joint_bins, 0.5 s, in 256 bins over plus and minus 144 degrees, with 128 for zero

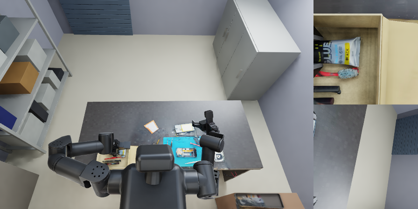R joints -1 -12 -15 -135 20 73 52, 464 -323 219, 79 23 -57, 29 -96 1, 107. L joints -73 69 -113 -129 17 59 -33, 280 285 21, 1 0 -100, -100 -2 -1, 35. Camera -127 -1 1329, 54 -1 -84, 0 -100 2

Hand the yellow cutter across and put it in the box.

128 128 128 128 128 128 128 255 126 130 128 125 127 130 126 104
